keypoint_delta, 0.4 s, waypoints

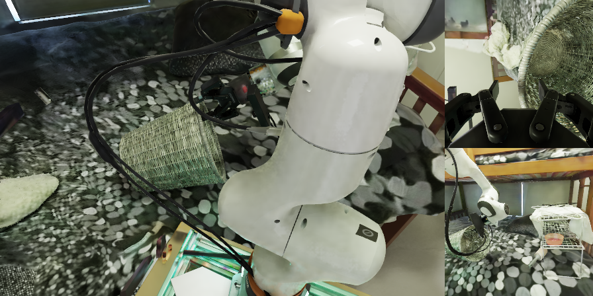R -66 573 661, -90 40 -16, 40 92 7, 64. Camera 857, 0 74 67, 100 0 0

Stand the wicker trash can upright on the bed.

R486509497501501504496493502
